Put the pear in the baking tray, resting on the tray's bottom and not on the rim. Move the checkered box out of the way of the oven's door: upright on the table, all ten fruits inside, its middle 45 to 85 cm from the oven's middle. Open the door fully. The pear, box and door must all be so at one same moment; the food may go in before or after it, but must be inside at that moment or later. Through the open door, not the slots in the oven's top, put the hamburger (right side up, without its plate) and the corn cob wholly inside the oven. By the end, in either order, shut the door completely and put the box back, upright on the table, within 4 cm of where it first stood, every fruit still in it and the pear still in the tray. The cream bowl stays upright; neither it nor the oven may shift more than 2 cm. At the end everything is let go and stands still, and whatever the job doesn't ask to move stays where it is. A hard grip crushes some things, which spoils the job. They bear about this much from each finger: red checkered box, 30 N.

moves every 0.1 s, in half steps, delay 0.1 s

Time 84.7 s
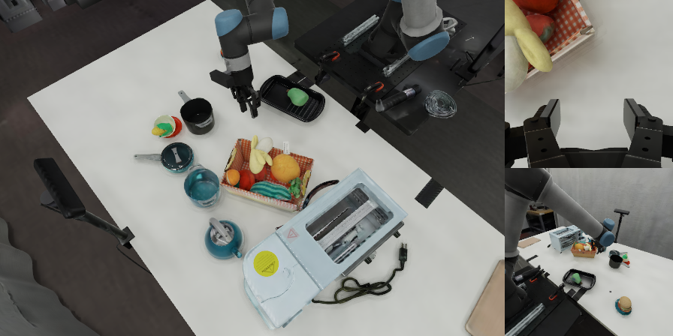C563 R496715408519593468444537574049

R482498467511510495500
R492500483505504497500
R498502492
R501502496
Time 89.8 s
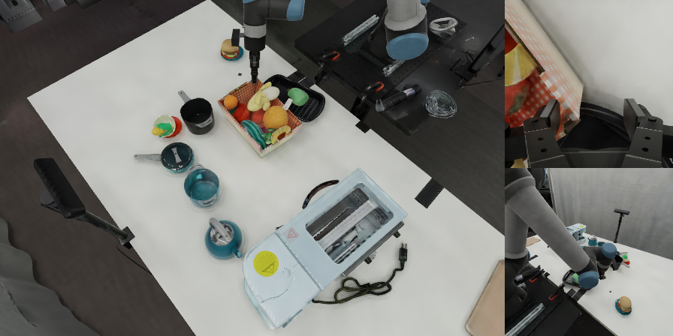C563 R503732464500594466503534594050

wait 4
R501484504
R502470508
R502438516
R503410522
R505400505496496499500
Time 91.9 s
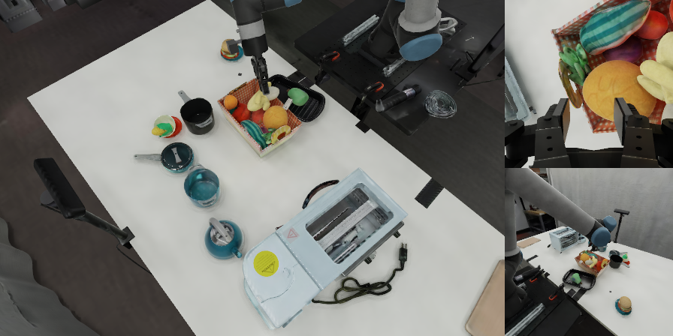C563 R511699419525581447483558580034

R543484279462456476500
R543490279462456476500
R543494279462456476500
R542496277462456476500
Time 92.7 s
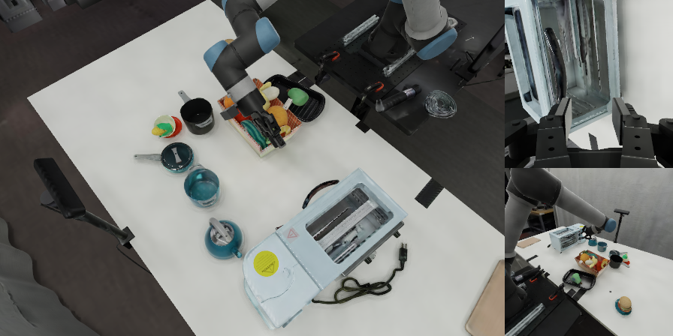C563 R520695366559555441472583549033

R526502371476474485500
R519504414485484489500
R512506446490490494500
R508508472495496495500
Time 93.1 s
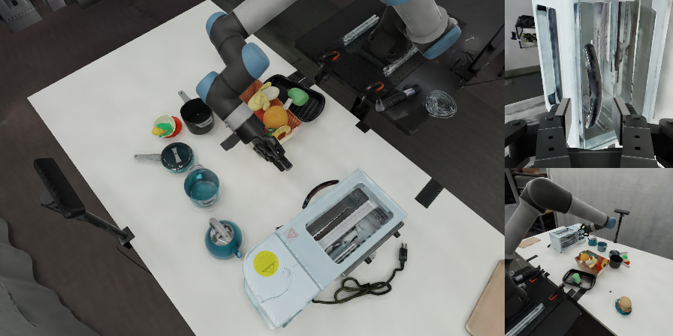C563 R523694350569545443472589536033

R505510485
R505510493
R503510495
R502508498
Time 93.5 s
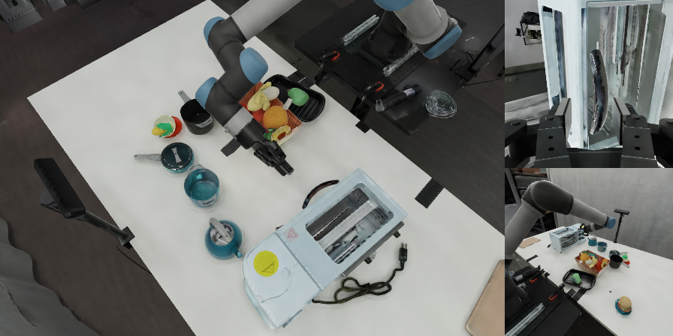C563 R524694347570543443473590534033

R502506500
hold
hold
hold
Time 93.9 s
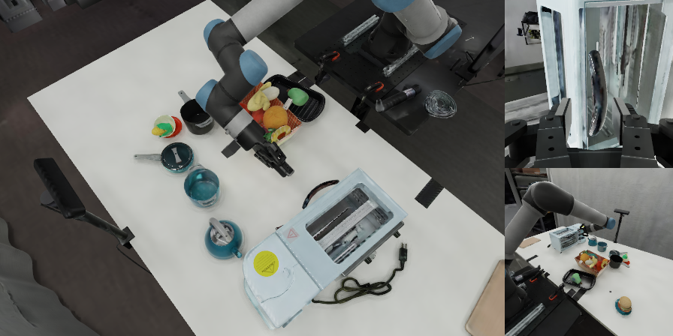C563 R524695347570543443473590534033

hold
R512508497
R525516494
R552534486
R575546479498502498500
R582548473
R583546469
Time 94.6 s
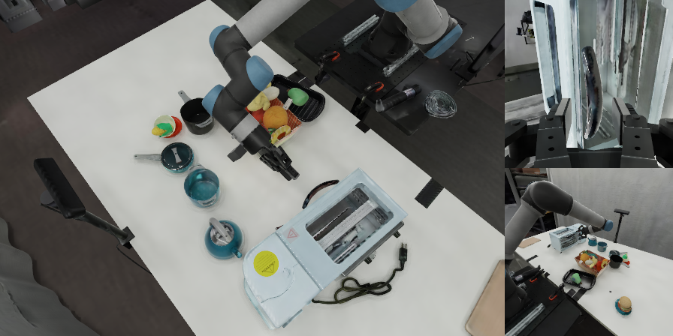C563 R530701345570542443474590534033

R573538469
R562530467
R550522468
R544516469
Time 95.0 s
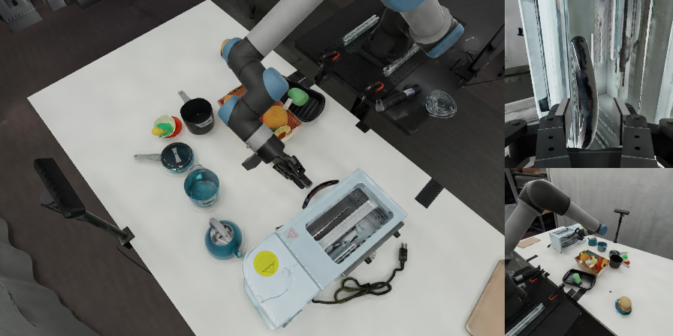C563 R538706342570541442475591534033

R530510477
R519504483
R510500492500500500467
R505498495500500500467
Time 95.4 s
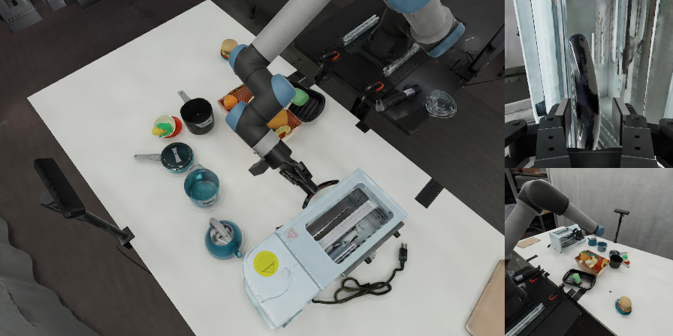C563 R542708339570541442475591534033

R503498497500500500467
hold
R502494502500500500481
R503494503500500500480
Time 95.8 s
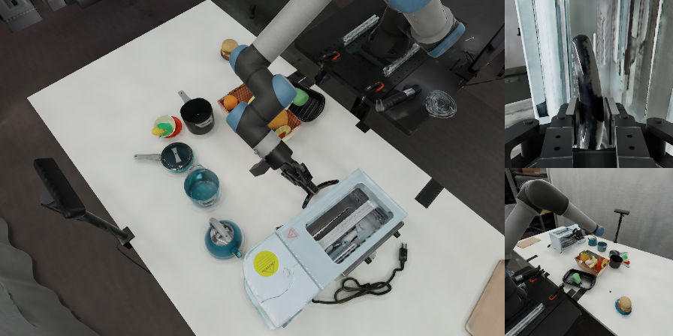C563 R543707338570541442475591534020

R503494503500500500480
R503494503
R502494502
R502494502
R502494502
R502494502
R502494502
R502494502
R502494502
R493496514
R485500524
R472508541502500502490
R461516556
R458520559
R458524559505500503490
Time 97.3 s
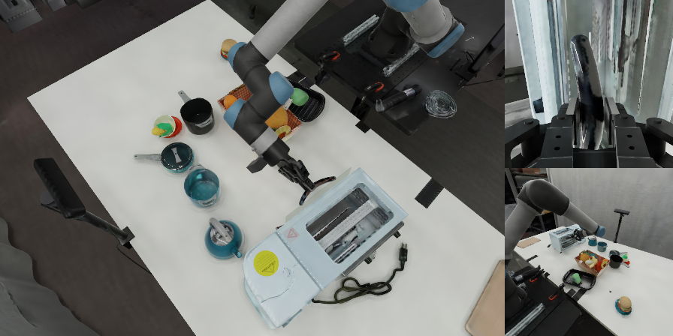C563 R539708343570542442474591534019

R469520544
R478514532
R488508519502502500540
R492504512502502500540
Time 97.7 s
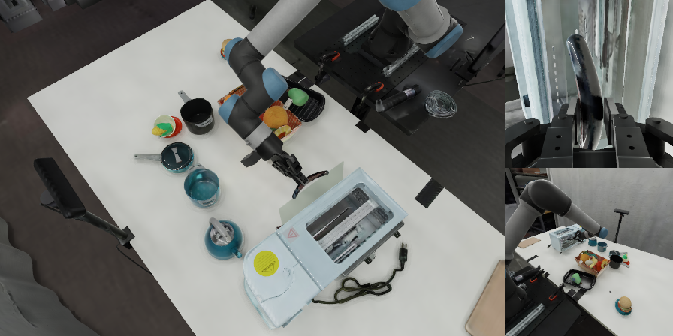C563 R536710347569543442473590535019

R496502509500502500540
R497500507500500500540
R497500505500500500540
R497498503500500500527
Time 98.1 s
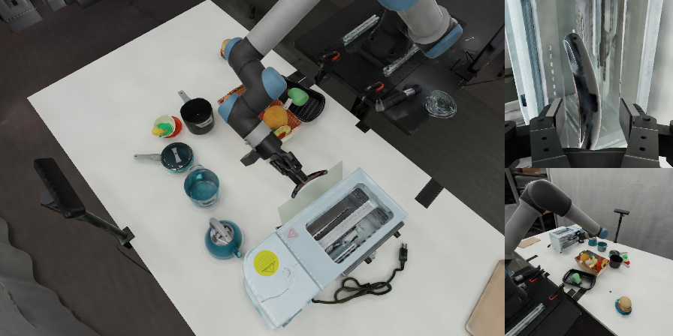C563 R536711348569543442474590535057

R510504492500500500513
R522508481500500500511
R533516472502498502487
R542520468504496501486
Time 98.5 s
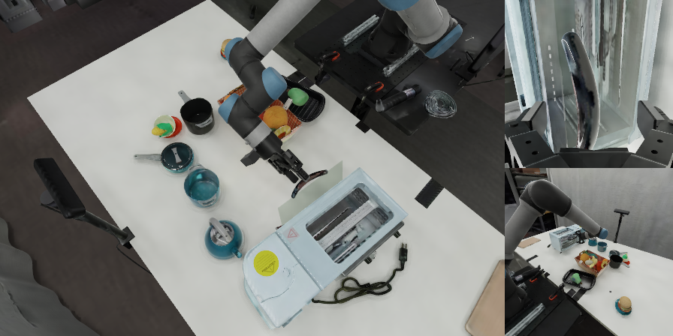C563 R537712348569543442474590535070

R523528491513490503486
R502536516519484504486
R477556542528480506500
R458572561532476507500
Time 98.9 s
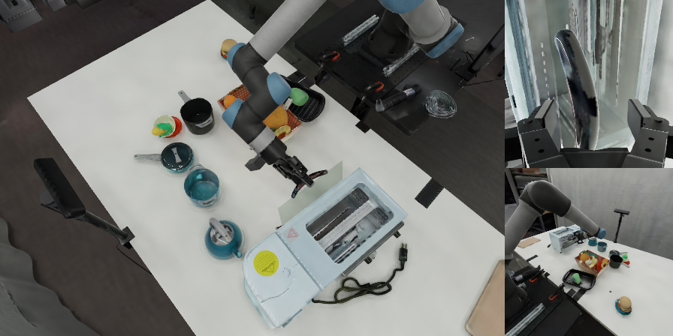C563 R539715347571547448471587539056

R449590567534476507500
R446604568534476505500
R449614557530482506500
R453620545528486508500
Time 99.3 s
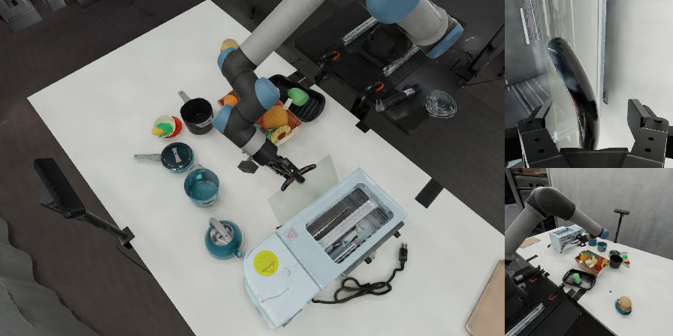C563 R534724354574555460465581547055

R464610531523492509500
R472600521518496508500
R482572510512498508500
R489548505507500505500
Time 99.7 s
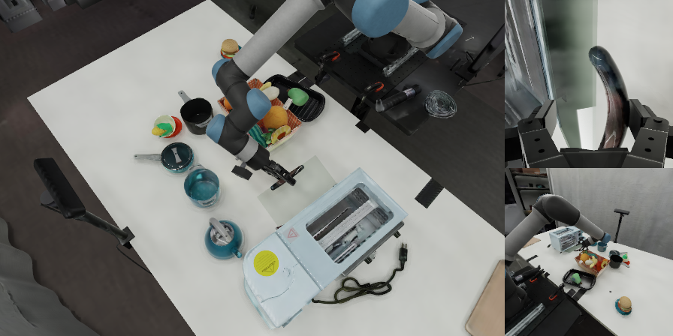C563 R529737359574561469460575553055

R494528501
R498516498
R500510498
R500508498
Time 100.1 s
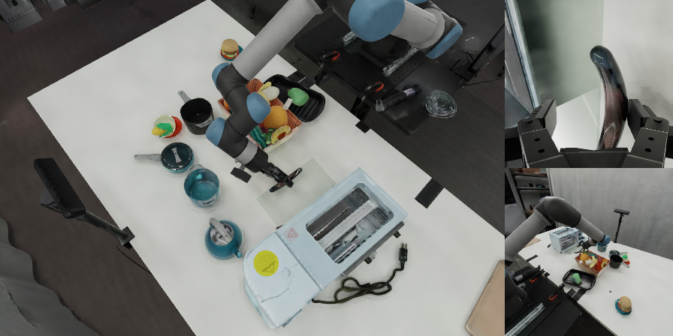C563 R528741360573562471459573555055

R500506498
hold
hold
hold
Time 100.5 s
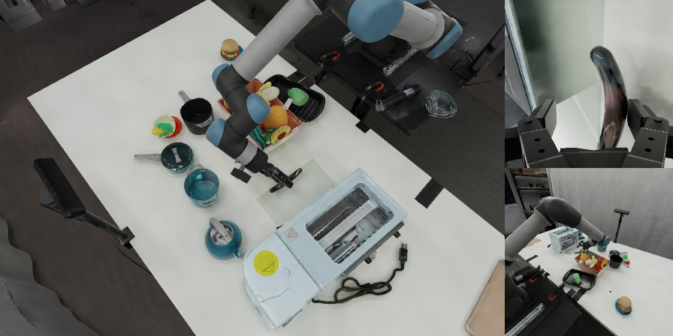C563 R528742359572562471459573555055

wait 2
R484492502
R468486505
R449472509
R433458513
R434426517
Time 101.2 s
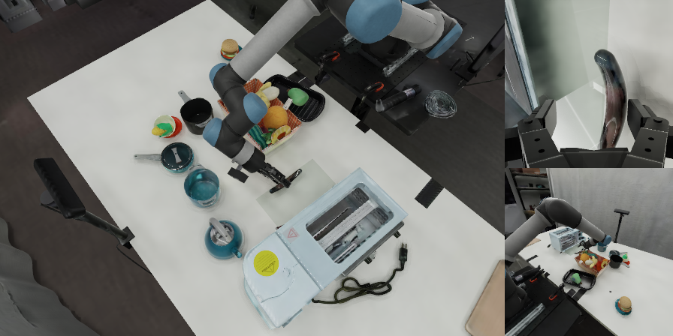C563 R525740360572563471459573555055

R440396518
R448368542495500507529
R453344564492500512529
R457336600488502521529
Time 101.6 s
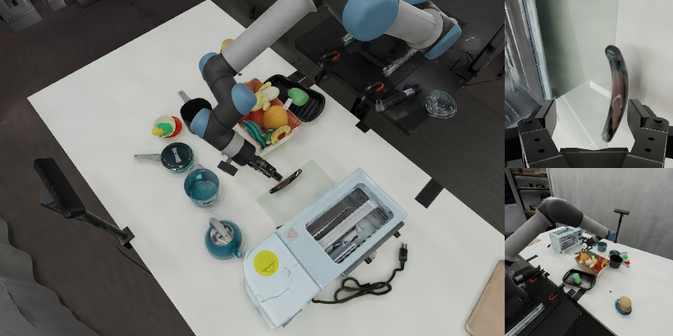C563 R518730362572563471459573555056

R462336630484502528528
R464354660481504535515
R467372680478504540500
R467400698475504545500
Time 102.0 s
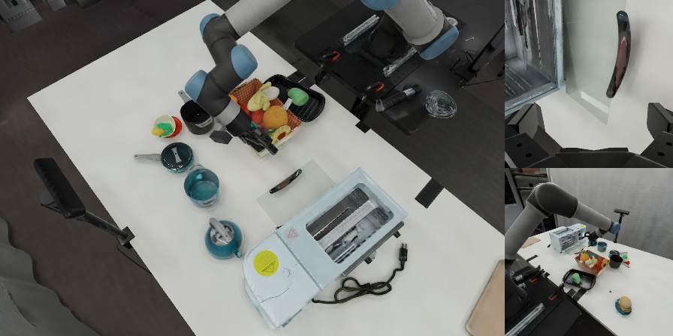C563 R512710378564569465451571550084

R465422711474504549500
R465448719473504551500
R466468723471504554500
R465482725471506554500
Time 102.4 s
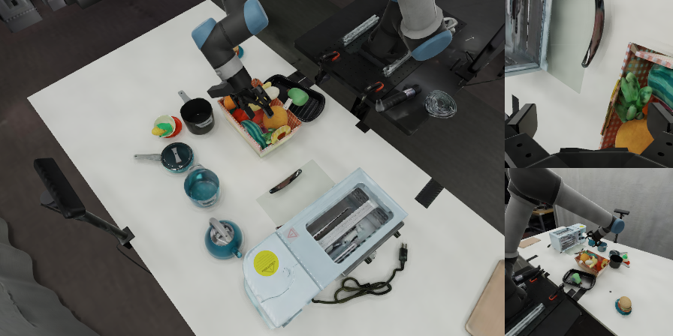C563 R507701403549576456438565543084

R465492725471506554500
R465496725471506554500
R465498725471506554500
R467500725469506554500
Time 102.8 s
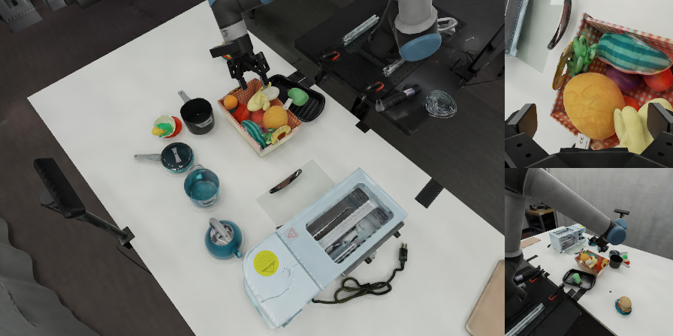C563 R503701427533578447427557538084

R467500725470506556500
R467502725470506556500
R465502725472506556500
R465510725471506554500
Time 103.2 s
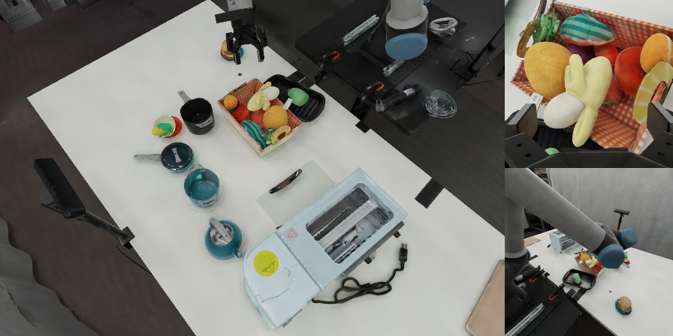C563 R498701454514576436416544533084

R465516725473506553500
R466530723475506551500
R468542720474506549500
R469558716475504545500
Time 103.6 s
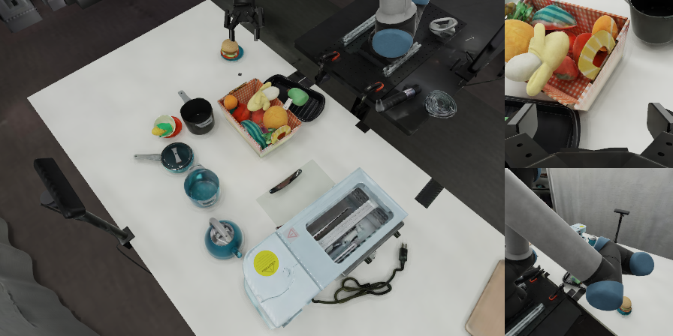C563 R493703481497569428409528531084

R470570712475504543500
R469584708476504540500
R470594704478504540500
R472598693481504535500
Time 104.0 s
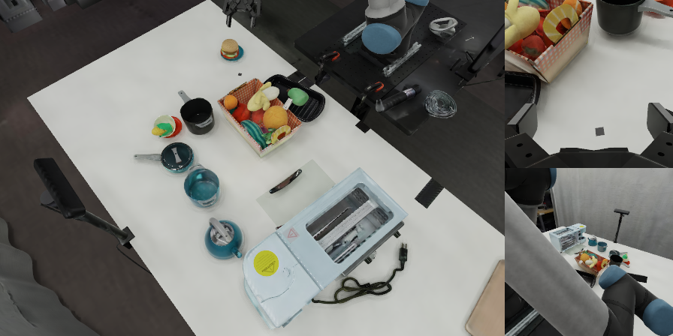C563 R489713510483558420405513530084

R473598680483504533500
R478584648485504526500
R484568618488504521500
R489546580491504514500
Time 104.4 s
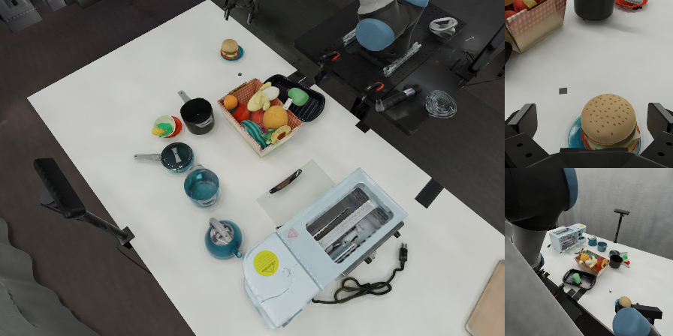C563 R486724530475550417405503531084

R495528548496502509500
R498514527
R499506515
R500502508
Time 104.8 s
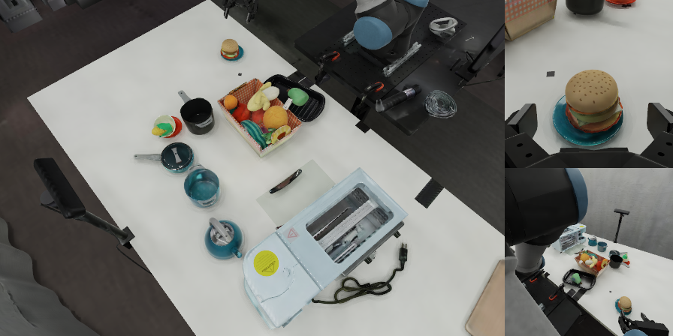C563 R485727535472548416405500531084

R501500504
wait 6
R497512486498504500500
R494524473498506500500
R486550448500512500500
